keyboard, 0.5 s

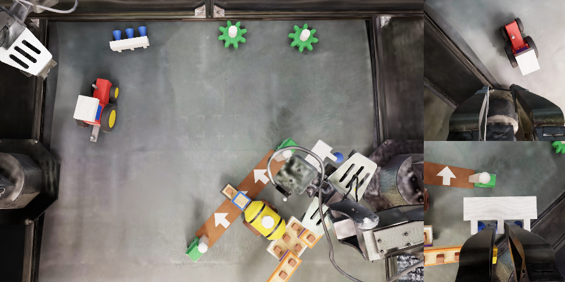R 206 658 22, 2 91 41, 53 -36 77, 8. L -330 623 221, 1 100 0, 82 -1 -57, 27. Camera 861, 0 99 12, 100 1 0

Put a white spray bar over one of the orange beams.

R> d31 f6 s62 k1 e2 j13 x8
